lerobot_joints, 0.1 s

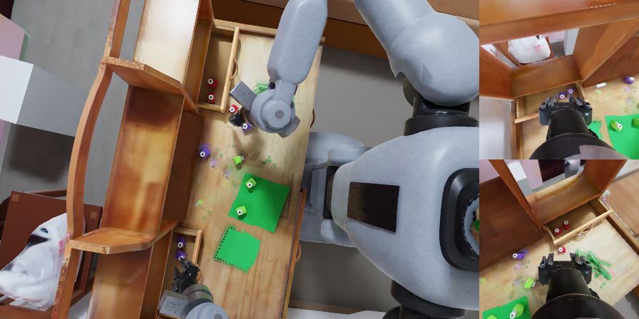R joints 10 37 -80 128 140 26 80, 349 -220 60, 29 -19 -94, -56 -83 -1, 52. L joints -31 -20 94 -114 -114 34 -31, 470 256 91, 40 -14 -91, -32 -95 0, 33. Camera 321 -28 992, 0 -4 -100, -99 -11 0
{"right_j1.pos": 10.2, "right_j2.pos": 36.9, "right_j3.pos": -79.7, "right_j4.pos": 128.1, "right_j5.pos": 139.9, "right_j6.pos": 26.3, "right_j7.pos": 79.6, "right_grip.pos": 51, "left_j1.pos": -31.2, "left_j2.pos": -20.2, "left_j3.pos": 94.1, "left_j4.pos": -113.8, "left_j5.pos": -113.8, "left_j6.pos": 34.1, "left_j7.pos": -31.4, "left_grip.pos": 32}

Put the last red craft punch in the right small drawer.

{"right_j1.pos": 10.0, "right_j2.pos": 36.8, "right_j3.pos": -79.8, "right_j4.pos": 127.9, "right_j5.pos": 140.0, "right_j6.pos": 26.1, "right_j7.pos": 79.3, "right_grip.pos": 52, "left_j1.pos": -31.4, "left_j2.pos": -19.9, "left_j3.pos": 94.1, "left_j4.pos": -113.9, "left_j5.pos": -113.9, "left_j6.pos": 34.4, "left_j7.pos": -31.5, "left_grip.pos": 33}
